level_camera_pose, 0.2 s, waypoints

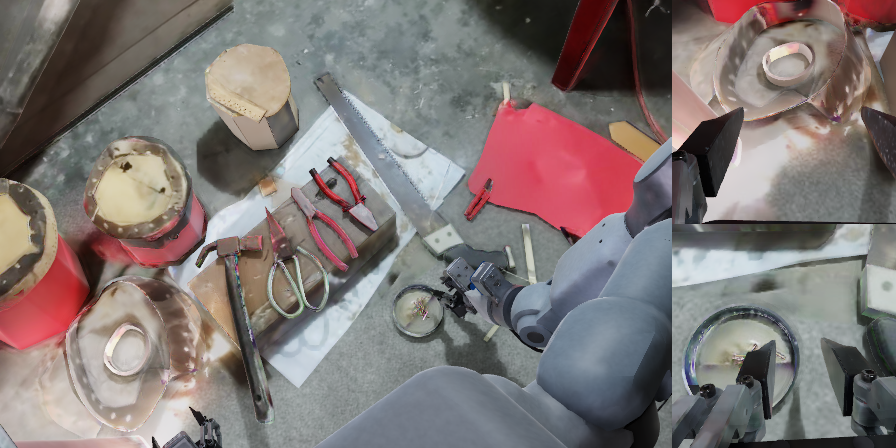R 200 1379 349, -42 83 37, 66 0 75, 32. L -271 1255 80, -51 60 61, 77 0 64, 74. Camera 1452, 0 95 33, 100 0 0
R550845337458583537566500575032 L432814270449560561577500564074

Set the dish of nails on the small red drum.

R551847337457583537566500575032 L432814270449560561577500564075
